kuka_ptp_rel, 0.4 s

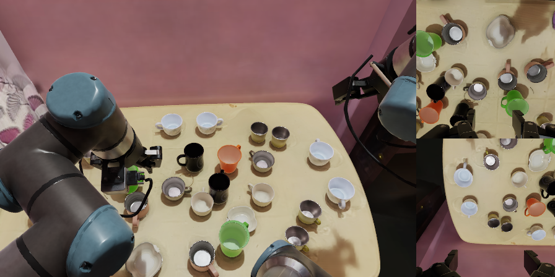R joints 44 -126 110 -94 -70 -42, 375 -313 438, 48 0 -88, 1 100 0, 88. L joints 42 -130 124 -97 -79 -47, 317 165 318, 29 -5 -96, 1 100 -5, 53. Camera -72 38 880, 63 -5 -77, -8 -100 0

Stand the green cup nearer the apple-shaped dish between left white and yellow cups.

L: PTP_REL {A1 -7.77, A2 8.65, A3 5.33, A4 -10.73, A5 -6.67, A6 -9.01}
L: GRIP(36.4)
